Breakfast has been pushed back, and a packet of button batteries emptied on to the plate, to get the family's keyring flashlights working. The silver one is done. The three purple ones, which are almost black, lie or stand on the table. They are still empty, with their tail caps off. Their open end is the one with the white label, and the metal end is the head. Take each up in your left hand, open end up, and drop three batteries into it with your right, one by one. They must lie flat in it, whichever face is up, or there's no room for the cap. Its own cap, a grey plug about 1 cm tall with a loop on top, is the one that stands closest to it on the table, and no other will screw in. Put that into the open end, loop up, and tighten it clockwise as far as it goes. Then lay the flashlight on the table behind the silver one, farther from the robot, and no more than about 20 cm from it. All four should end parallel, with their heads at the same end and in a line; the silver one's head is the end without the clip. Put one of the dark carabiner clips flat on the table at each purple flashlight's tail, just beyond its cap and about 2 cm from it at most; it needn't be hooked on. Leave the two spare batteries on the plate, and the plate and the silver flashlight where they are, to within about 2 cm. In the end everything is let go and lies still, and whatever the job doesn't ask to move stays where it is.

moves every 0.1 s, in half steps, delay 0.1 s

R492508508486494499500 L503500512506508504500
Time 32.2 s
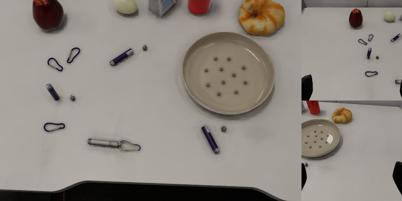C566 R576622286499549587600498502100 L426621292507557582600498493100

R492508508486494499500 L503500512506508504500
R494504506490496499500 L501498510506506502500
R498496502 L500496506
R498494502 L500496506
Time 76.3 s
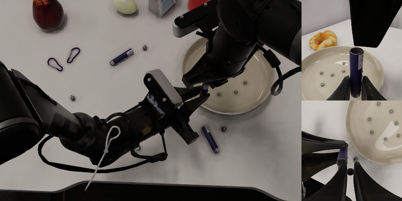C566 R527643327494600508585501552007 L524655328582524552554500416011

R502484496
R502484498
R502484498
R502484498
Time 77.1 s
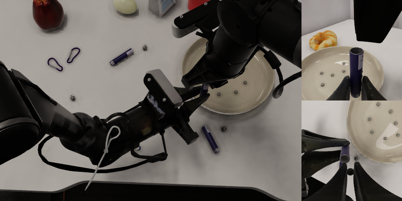C566 R527641327494599510586500552007 L524655328582524552554500416011

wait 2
R496504502
R492508504
R488510507
R490510507
R487510511
R485508515
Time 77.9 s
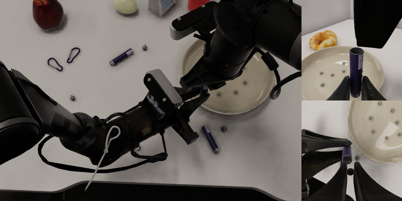C566 R526642326495600509586500552007 L524655328582524552554500416011

R483508515
R487504513
R489502513
R491500513
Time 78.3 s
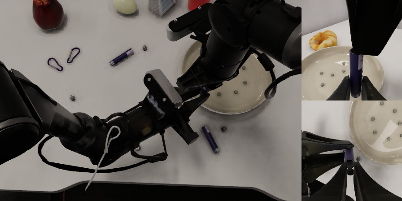C566 R525643326495600508586500552007 L524655328582524552554500416011

R491500513
R491498513
R493498512
R493500510
R496500506
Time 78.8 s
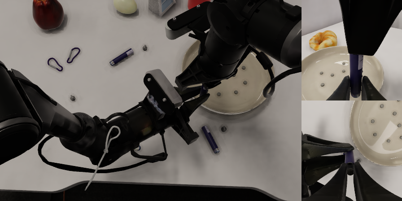C566 R524643328495599509586500552007 L524655328582524552554500416011

hold
hold
hold
R500500500500500502514
R500500500500500502512
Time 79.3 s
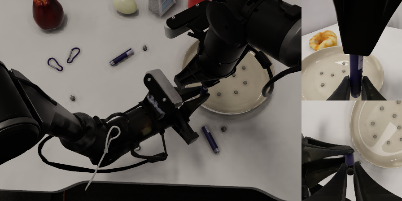C566 R524643328494599509586500552008 L524655328582524552554500416011

R500500500500500500509
hold
hold
hold
